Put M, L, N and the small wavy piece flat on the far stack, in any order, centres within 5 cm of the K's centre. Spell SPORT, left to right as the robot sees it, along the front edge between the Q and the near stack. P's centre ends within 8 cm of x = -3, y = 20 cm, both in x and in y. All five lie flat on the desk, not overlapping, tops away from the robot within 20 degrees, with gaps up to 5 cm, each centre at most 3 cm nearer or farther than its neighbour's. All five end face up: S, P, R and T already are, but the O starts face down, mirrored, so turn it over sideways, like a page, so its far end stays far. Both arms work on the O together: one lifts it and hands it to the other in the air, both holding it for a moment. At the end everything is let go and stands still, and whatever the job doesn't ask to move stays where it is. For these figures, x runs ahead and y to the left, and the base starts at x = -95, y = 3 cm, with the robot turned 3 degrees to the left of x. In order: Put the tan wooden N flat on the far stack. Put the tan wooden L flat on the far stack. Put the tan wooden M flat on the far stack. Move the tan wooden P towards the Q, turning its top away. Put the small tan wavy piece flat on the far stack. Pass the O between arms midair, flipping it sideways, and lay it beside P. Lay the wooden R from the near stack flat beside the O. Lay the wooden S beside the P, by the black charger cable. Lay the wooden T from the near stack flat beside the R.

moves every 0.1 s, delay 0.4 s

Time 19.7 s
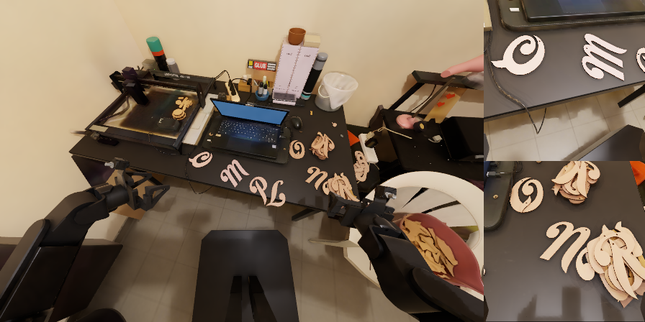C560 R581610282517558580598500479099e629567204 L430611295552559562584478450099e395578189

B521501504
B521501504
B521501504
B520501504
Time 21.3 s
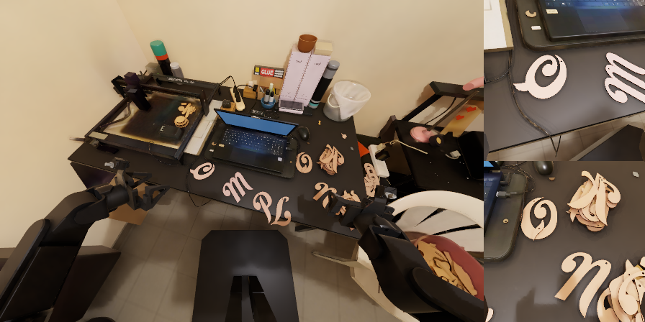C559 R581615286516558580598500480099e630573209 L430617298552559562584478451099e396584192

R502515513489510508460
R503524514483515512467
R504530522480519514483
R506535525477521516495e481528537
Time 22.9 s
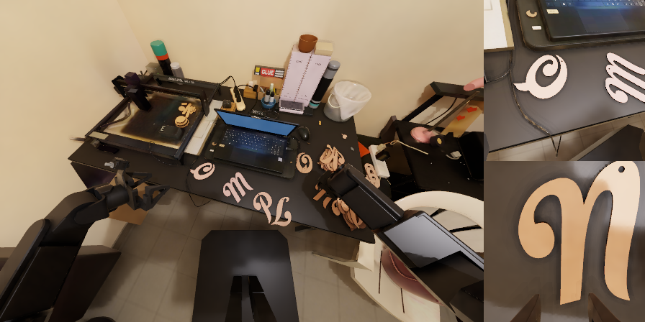C559 R587657302501600501565500424030e614592241 L430617298552559562584478451099e396584192

R495504497
R495504497
R496503497
R498501499
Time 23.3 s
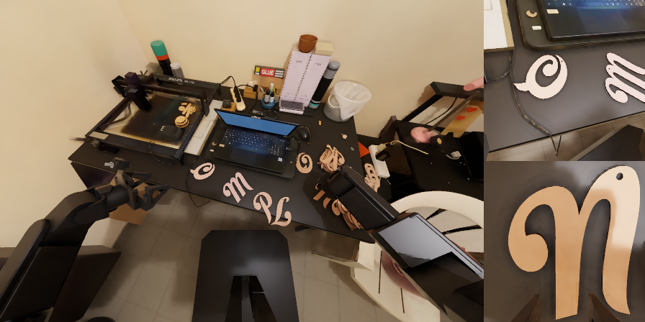C559 R588659302502600501564499424030e612594239 L430617298552559562584478451099e396584192

hold
hold
R499501500
R500503499
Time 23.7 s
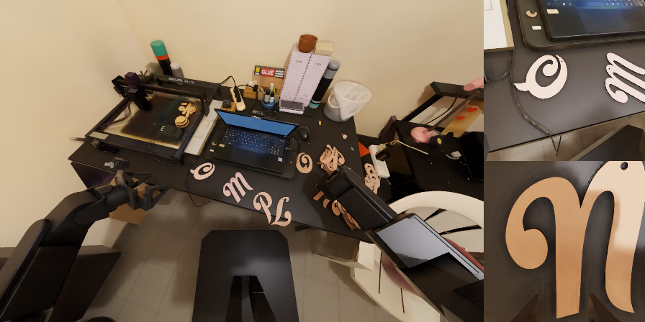C559 R587660302501600500564499423030e611595239 L430617298552559562584478451099e396584192

R501507498
R502510497
R502510498
R501508498
R501506499
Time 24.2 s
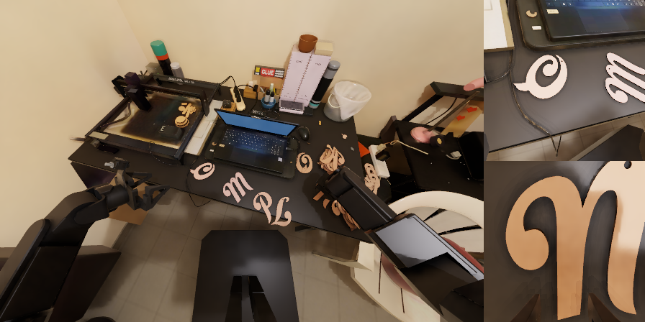C559 R587661302501600500564500423030e610595239 L430616298552559562584478451099e396584192

R500505499
R500503499
R500502499
hold
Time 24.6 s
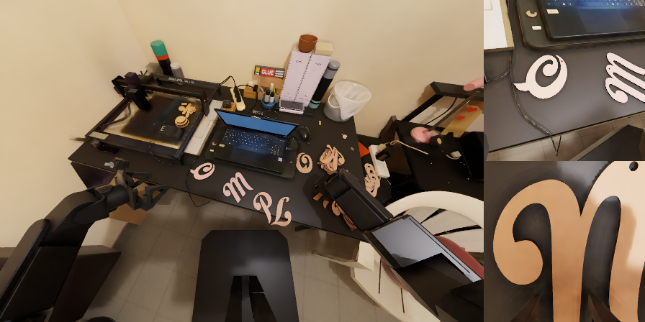C559 R587665301501600500564500423030e609596238 L430616298552559562584478451099e396584192

R500502499
R500501499
R500502499
R500501499
R501501499
R501502498
R501501499e497502497
R500501498
R500502498
R500501498
R500501498
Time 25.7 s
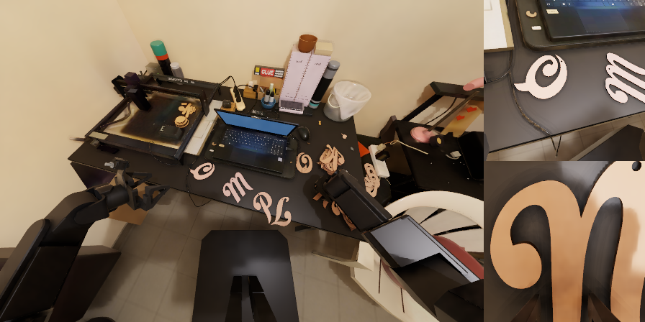C559 R587665301500600500564500423030e608597238 L430616298552559562584478451099e396584192

R500501498500500499480
R500501498500500499480
R500502497499500500490
R500502497499499500495
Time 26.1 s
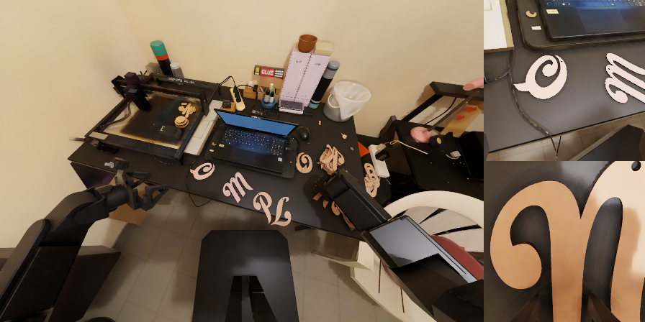C559 R587665302500600500563500423030e608597237 L430616298552559562584478451099e396584192

R500501498500499499494
R500501497499499499494
R496499498499500500505
R494496500
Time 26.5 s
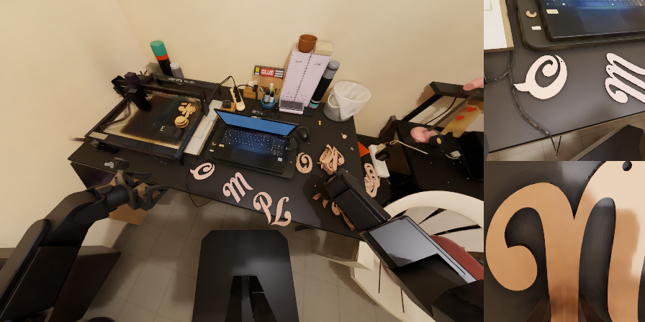C559 R587665302500600501563500422017e607598237 L430616298552559562584478451099e396584192

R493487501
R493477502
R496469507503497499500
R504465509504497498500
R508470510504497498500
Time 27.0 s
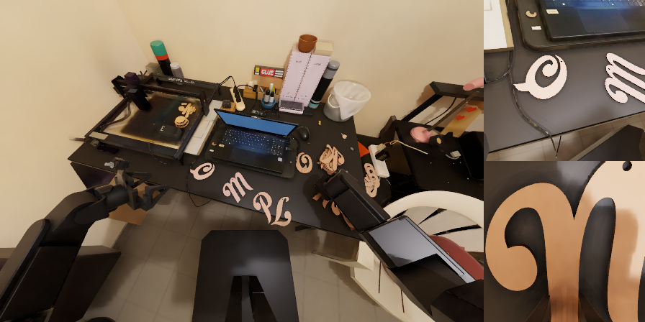C559 R587665301500600499562499421017e608598237 L430616298552559562584478451099e396584192

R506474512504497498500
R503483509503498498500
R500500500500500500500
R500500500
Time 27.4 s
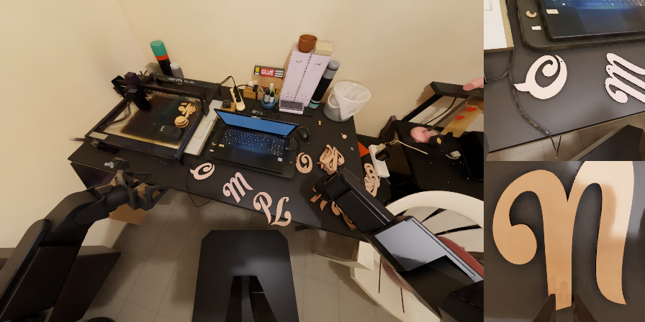C559 R584659298499600497562498421011e610596238 L430616298552559562584478451099e396584192

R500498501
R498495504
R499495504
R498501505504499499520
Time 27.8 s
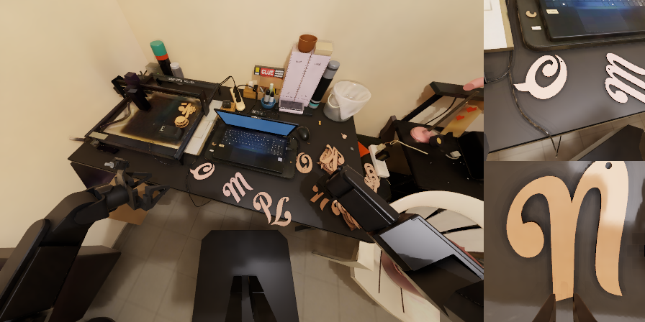C559 R584656299499600497562498422011e612594239 L430616298552559562584478451099e396584192

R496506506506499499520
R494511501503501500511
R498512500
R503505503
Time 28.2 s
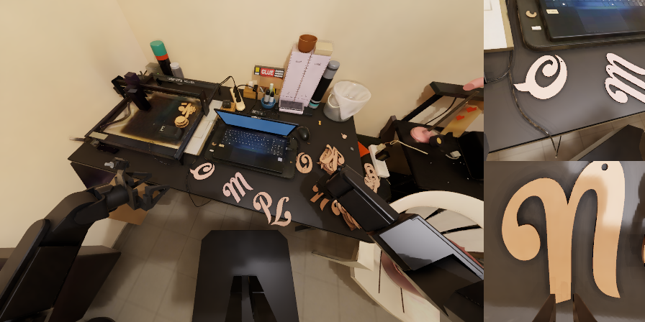C559 R585657299500600498562498422015e611595239 L430616298552559562584478451099e396584192

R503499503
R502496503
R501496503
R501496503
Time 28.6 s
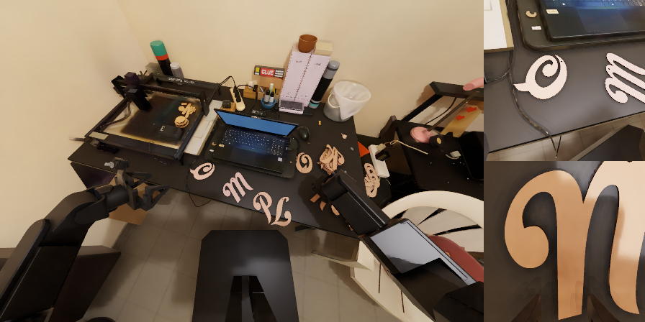C559 R583662299500600501562500422030e607598236 L430616298552559562584478451099e396584192

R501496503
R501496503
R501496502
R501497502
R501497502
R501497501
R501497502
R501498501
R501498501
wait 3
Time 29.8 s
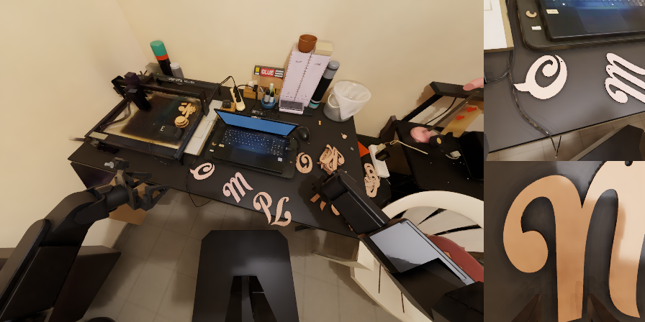C559 R583662300500600501562501421030e607598236 L430616298552559562584478451099e396584192

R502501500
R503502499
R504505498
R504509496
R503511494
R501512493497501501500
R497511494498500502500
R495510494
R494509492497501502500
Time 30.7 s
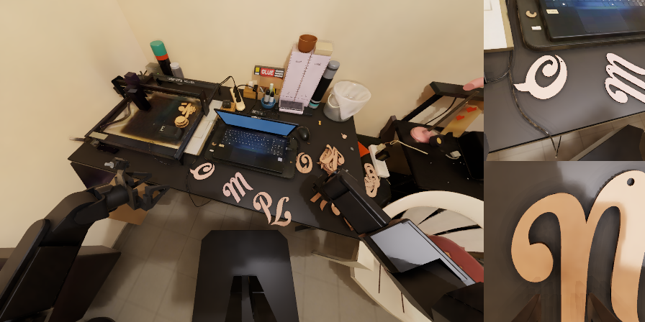C559 R585662301502600504563502422030e607598236 L430616298552559562584478451099e396584192

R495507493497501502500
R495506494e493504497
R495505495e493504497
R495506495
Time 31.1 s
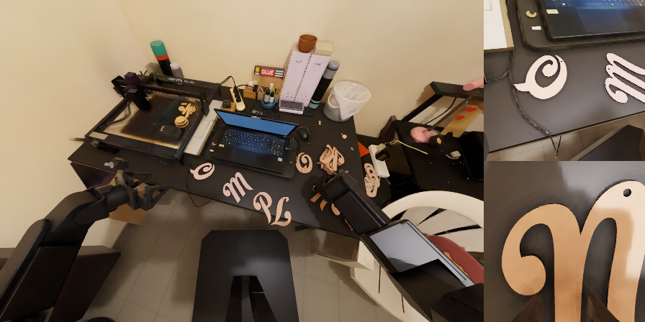C559 R586664301502600504563502422030e606599235 L430616298552559562584478451099e396584192

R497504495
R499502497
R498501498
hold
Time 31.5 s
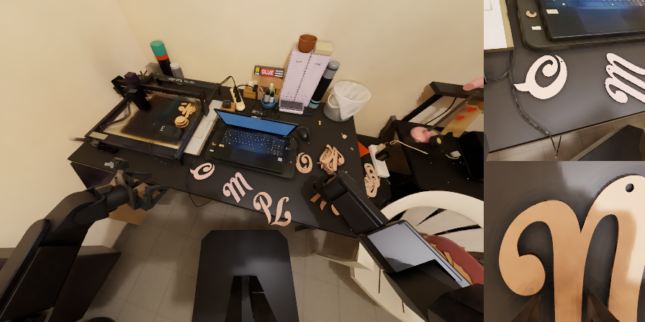C559 R585665301501600503562502422030e605599235 L430616298552559562584478451099e396584192

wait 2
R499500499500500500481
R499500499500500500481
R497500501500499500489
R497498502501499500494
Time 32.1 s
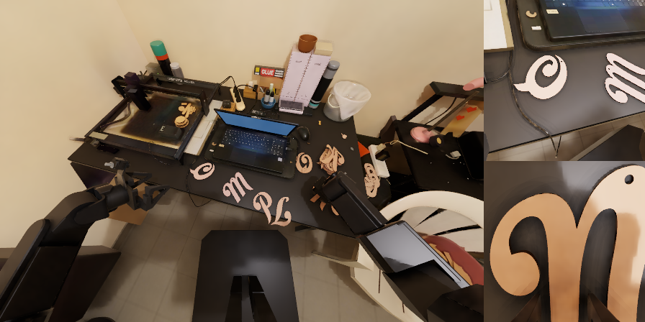C559 R585665300500600502562501422030e605600234 L430616298552559562584478451099e396584192

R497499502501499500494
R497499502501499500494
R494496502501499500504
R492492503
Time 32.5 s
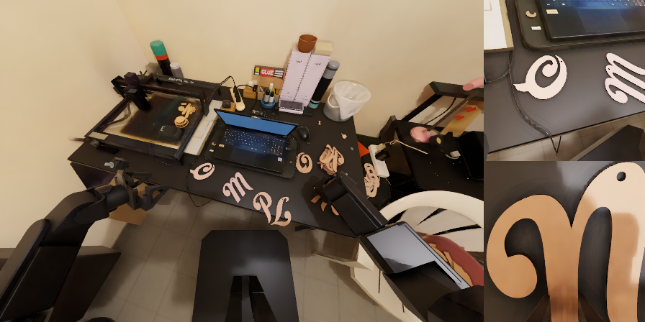C559 R586665299500600501561501421017e605600234 L430616298552559562584478451099e396584192

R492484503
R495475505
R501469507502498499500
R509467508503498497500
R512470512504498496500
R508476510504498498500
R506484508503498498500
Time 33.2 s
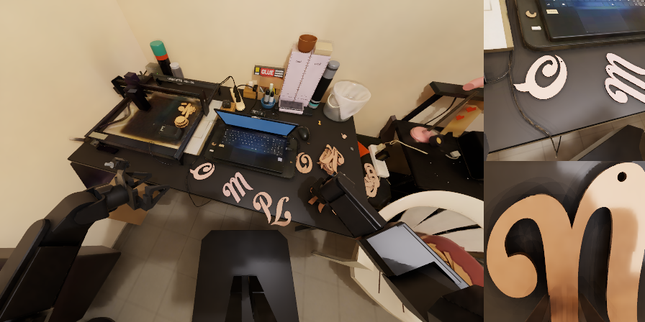C559 R581662297497600498561500421017e605599235 L430616298552559562584478451099e396584192

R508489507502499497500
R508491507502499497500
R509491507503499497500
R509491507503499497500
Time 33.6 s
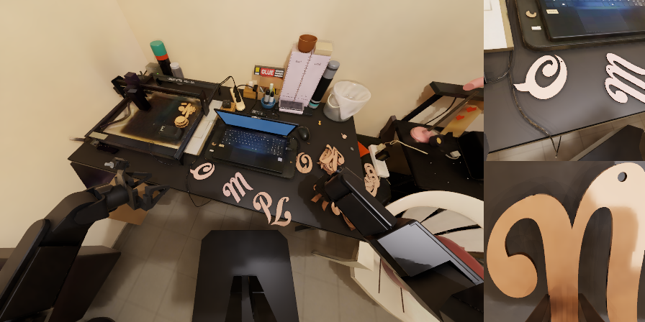C559 R581655297498600499561501421017e609596237 L430616298552559562584478451099e396584192

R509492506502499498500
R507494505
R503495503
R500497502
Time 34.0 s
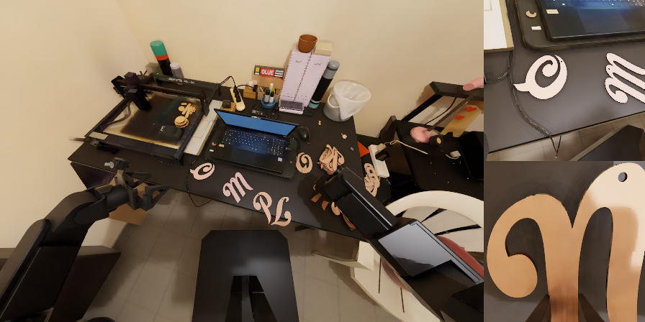C559 R581655298498600499562501421017e610596237 L430616298552559562584478451099e396584192

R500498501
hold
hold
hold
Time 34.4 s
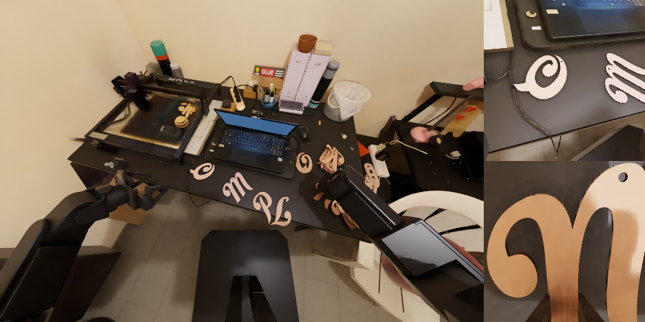C559 R583653299500600501562501422017e611595238 L430616298552559562584478451099e396584192

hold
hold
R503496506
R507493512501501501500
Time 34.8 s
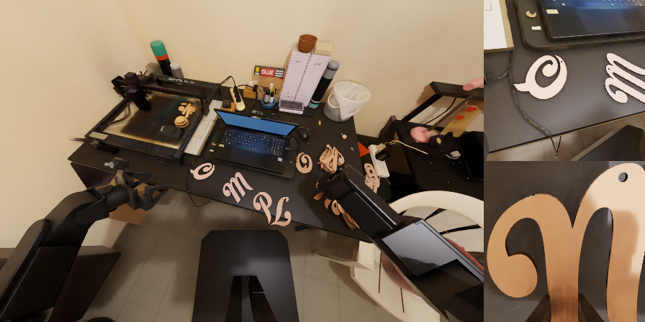C559 R583653299500600501562501422017e612594238 L430616298552559562584478451099e396584192

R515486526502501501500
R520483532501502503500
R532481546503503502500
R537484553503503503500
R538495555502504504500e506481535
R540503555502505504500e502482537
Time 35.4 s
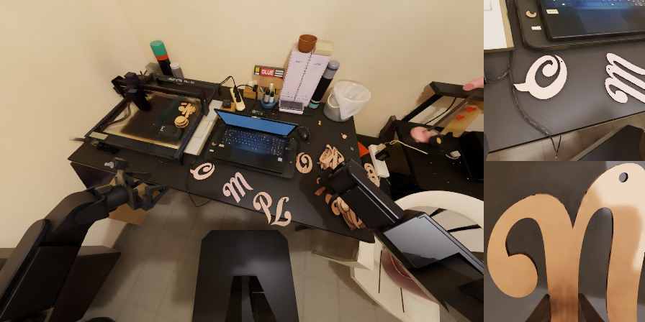C559 R585649305498600502564503423017e613592242 L430616298552559562584478451099e396584192

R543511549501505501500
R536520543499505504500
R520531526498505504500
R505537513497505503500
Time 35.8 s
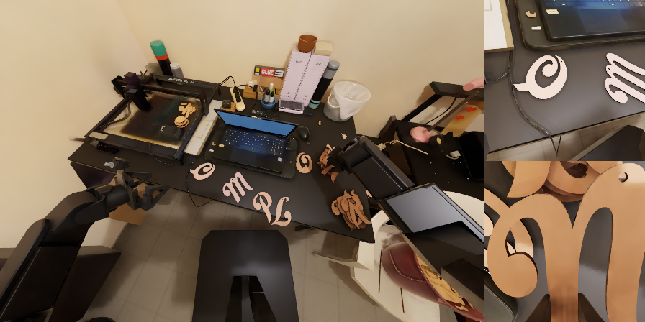C559 R595643328491599509564513424017e615586255 L430616298552559562584478451099e396584192

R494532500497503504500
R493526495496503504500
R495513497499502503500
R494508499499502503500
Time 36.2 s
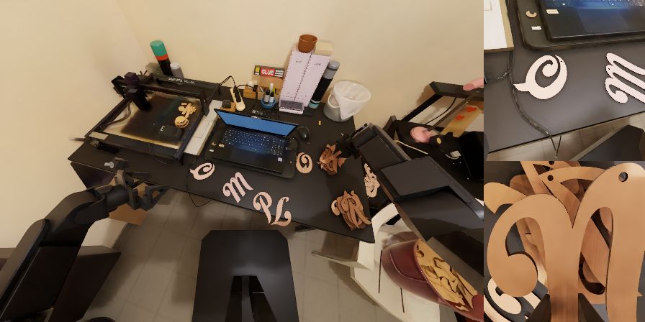C559 R609648345492599513563515424017e613582267 L430616298552559562584478451099e396584192

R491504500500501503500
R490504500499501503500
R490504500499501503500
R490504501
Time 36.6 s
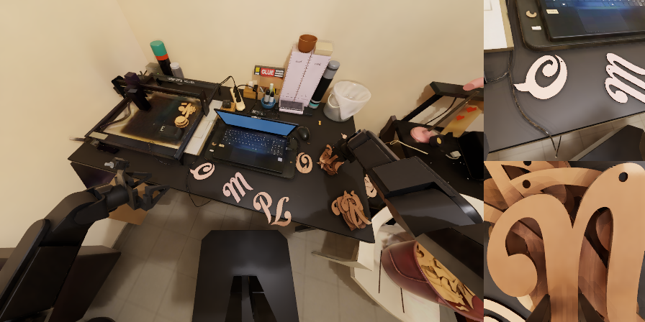C559 R610656344491599510561513422017e610583269 L430616298552559562584478451099e396584192

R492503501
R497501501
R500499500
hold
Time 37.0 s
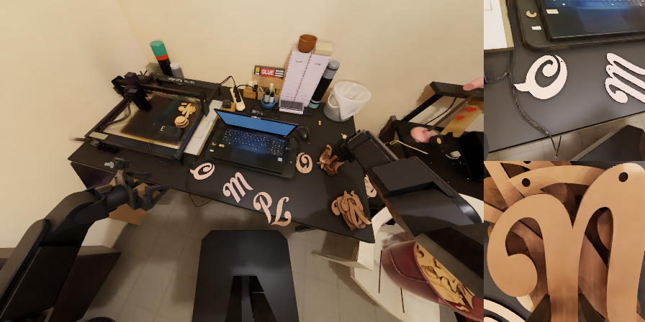C559 R609656344491599509561513422017e610583269 L430616298552559562584478451099e396584192

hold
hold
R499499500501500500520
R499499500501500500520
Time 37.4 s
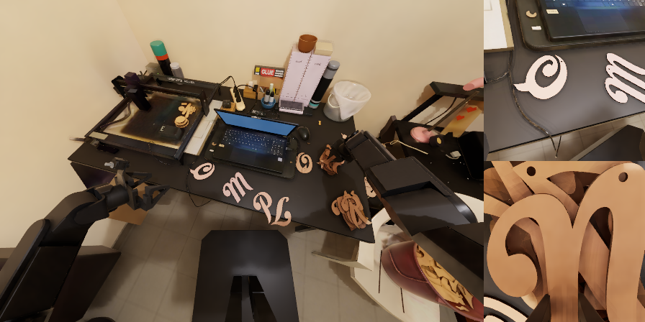C559 R608657344489599509561514422017e609584269 L430616298552559562584478451099e396584192

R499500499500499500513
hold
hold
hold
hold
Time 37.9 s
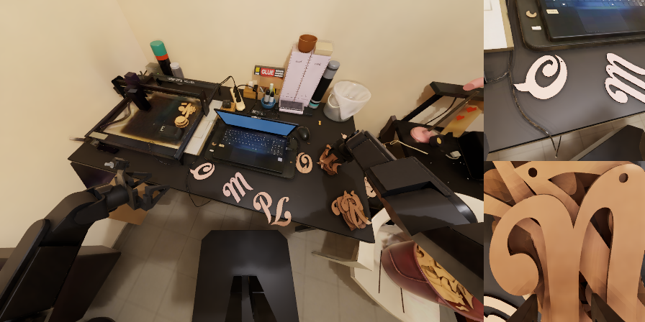C559 R608657344489599510560514421035e609584269 L430616298552559562584478451099e396584192

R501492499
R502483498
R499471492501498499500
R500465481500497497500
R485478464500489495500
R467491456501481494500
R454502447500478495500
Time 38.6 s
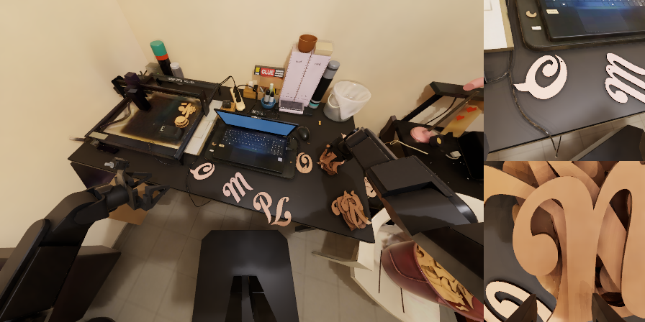C559 R605652344486599510560516422035e610584268 L430616298552559562584478451099e396584192

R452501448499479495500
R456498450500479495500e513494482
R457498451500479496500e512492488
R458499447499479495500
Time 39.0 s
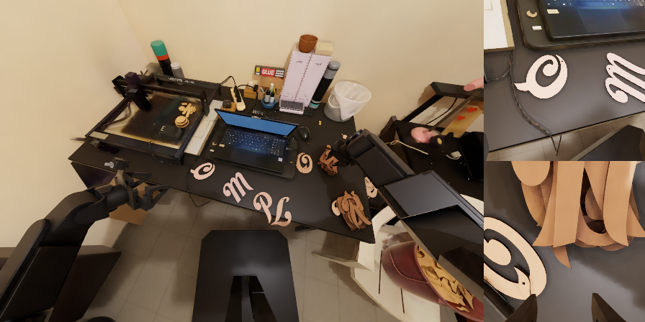C559 R596646331489599508571513431035e616584258 L430616298552559562584478451099e396584192

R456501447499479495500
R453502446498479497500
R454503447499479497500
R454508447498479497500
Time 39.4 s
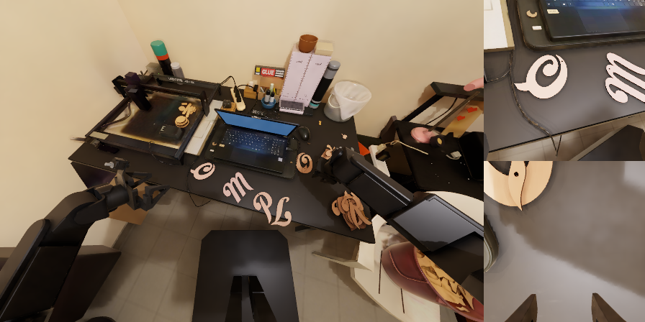C559 R577646311493600505588509452035e619585251 L430616298552559562584478451099e396584192

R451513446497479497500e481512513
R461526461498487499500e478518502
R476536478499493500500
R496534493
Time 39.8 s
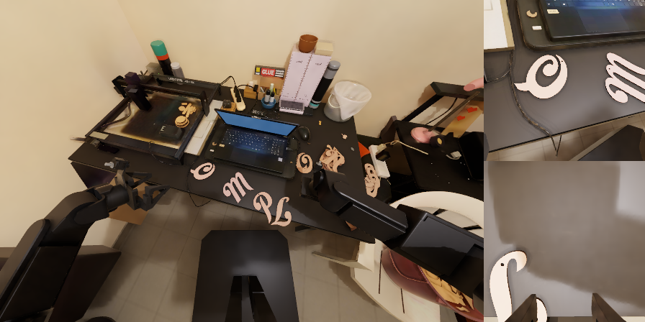C559 R561647293499600504597502478035e617587250 L430616298552559562584478451099e396584192

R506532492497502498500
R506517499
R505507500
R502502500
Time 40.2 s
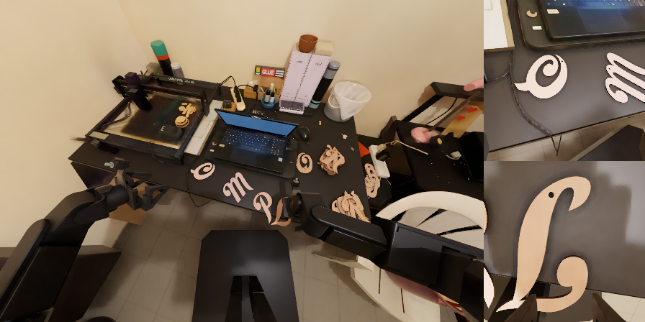C559 R547657280499600503600501495035e610593250 L430616298552559562584478451099e396584192

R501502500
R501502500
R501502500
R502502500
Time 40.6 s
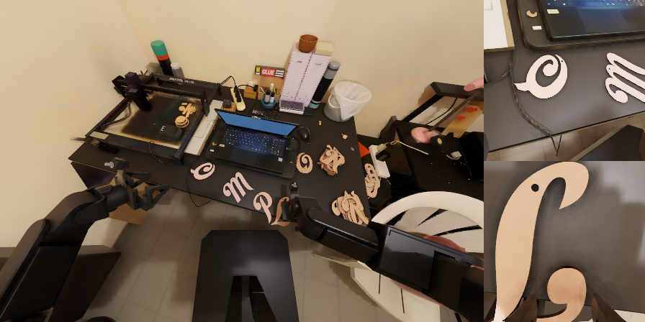C559 R548662279500600502600500494035e609595247 L430616298552559562584478451099e396584192

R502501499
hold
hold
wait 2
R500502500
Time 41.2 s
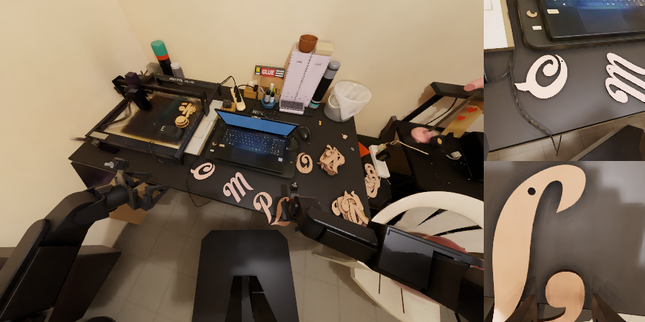C559 R548663279500600502600500493035e608595247 L430616298552559562584478451099e396584192

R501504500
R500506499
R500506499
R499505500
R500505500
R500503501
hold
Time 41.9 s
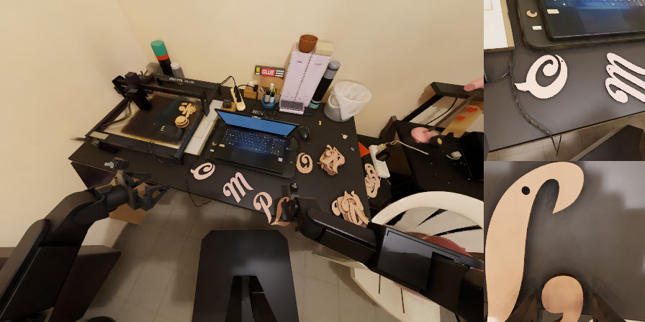C559 R549664279500600502600500493035e608595246 L430616298552559562584478451099e396584192

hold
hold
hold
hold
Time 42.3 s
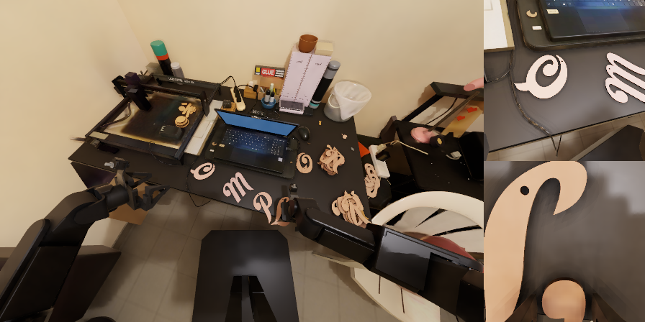C559 R548665279500600502600500493035e608596246 L430616298552559562584478451099e396584192

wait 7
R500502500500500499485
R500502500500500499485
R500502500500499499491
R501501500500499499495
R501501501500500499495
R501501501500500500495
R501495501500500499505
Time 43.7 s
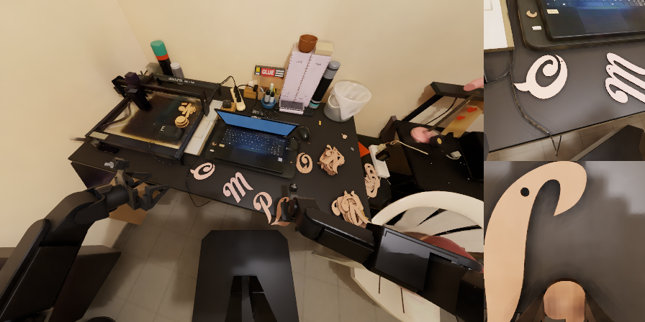C559 R548665279500600502600500493025e608596246 L430616298552559562584478451099e396584192

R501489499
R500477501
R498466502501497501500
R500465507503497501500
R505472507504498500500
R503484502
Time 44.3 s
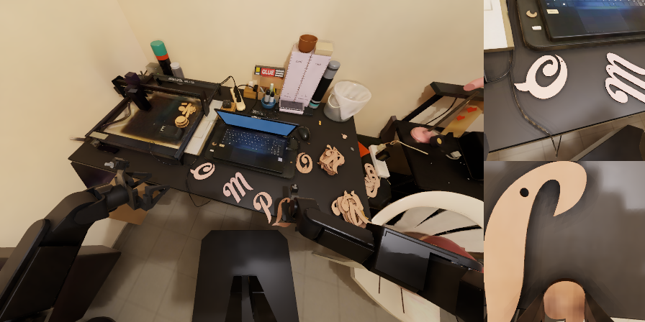C559 R549664277501600499600499491025e608596246 L430616298552559562584478451099e396584192

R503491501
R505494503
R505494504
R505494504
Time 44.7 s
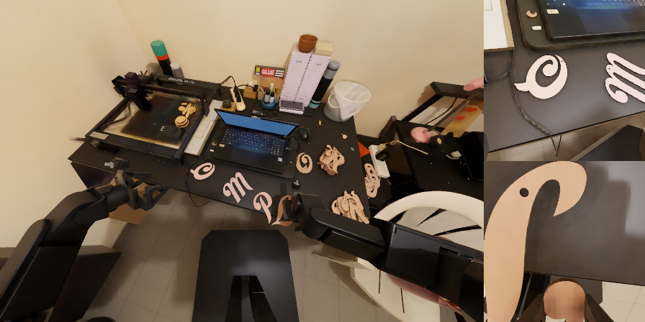C559 R547655278500600500600500492025e609593250 L430616298552559562584478451099e396584192

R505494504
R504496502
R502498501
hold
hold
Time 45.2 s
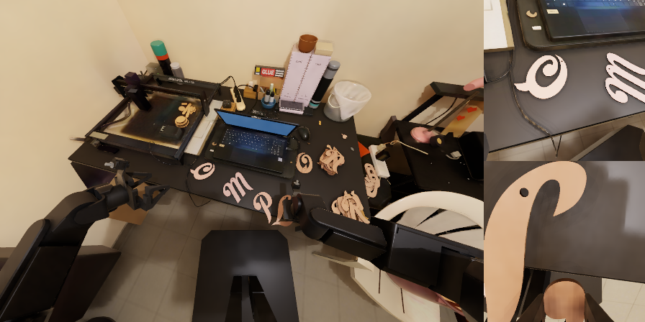C559 R547654278500600501600501493025e610593250 L430616298552559562584478451099e396584192

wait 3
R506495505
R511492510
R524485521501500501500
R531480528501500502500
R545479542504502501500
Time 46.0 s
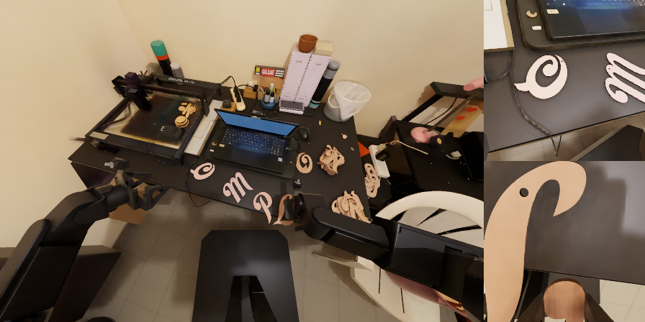C559 R548653278500600501600500493025e611591251 L430616298552559562584478451099e396584192

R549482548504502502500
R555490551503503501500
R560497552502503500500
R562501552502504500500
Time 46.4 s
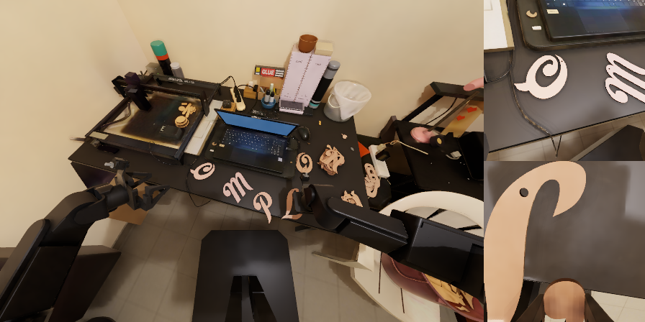C559 R557648285498600501600502497025e618584252 L430616298552559562584478451099e396584192

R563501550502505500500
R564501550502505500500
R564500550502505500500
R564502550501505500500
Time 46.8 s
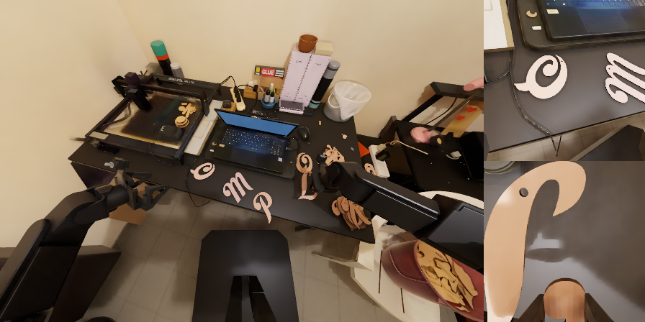C559 R574644304493600504600507501025e628573252 L430616298552559562584478451099e396584192

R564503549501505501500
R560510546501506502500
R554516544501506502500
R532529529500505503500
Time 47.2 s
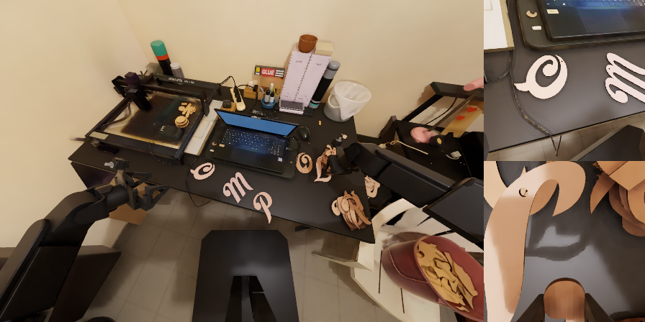C559 R594644323491599507600509503025e630567256 L430616298552559562584478451099e396584192

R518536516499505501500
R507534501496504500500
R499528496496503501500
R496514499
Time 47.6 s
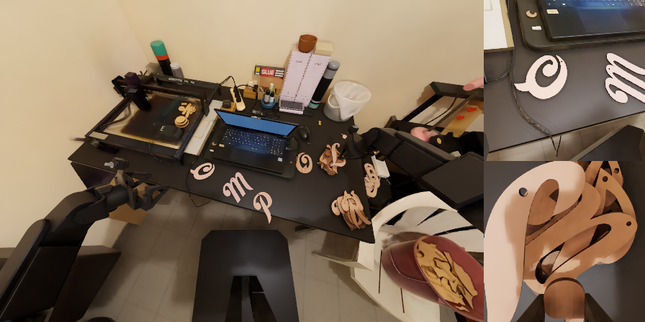C559 R616646342489599512599511502025e628564265 L430616298552559562584478451099e396584192

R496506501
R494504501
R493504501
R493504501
